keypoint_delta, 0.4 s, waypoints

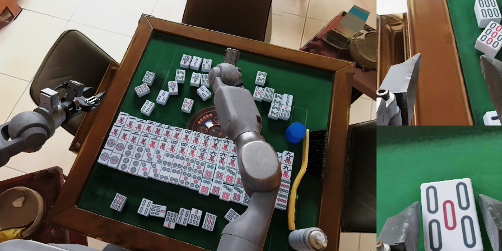R 171 994 685, 18 74 64, 96 0 -26, 44. L -313 861 500, 35 57 74, 91 0 -42, 44. Camera 992, 0 92 39, 100 0 0

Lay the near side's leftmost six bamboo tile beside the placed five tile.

R501466491493500500502499499 L500500500504500498496500502
